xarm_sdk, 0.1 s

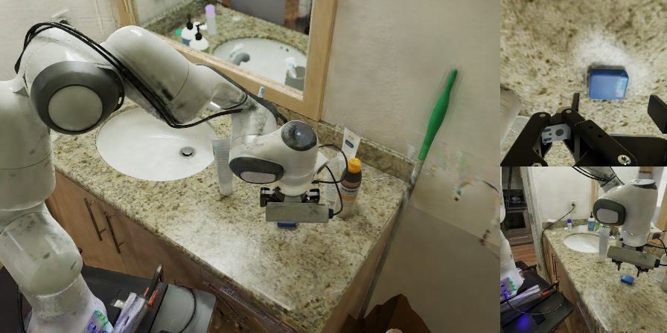R 361 -425 57, 24 5 -97, -19 98 0, 76. Camera -371 -501 952, 69 16 -71, 23 -97 0
arm.set_servo_cartesian([360.9, -425.0, 56.9, 179.9, 14.4, -168.8])
arm.set_gripper_position(736)

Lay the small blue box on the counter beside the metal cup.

arm.set_servo_cartesian([361.1, -425.4, 57.0, 180.0, 14.3, -168.7])
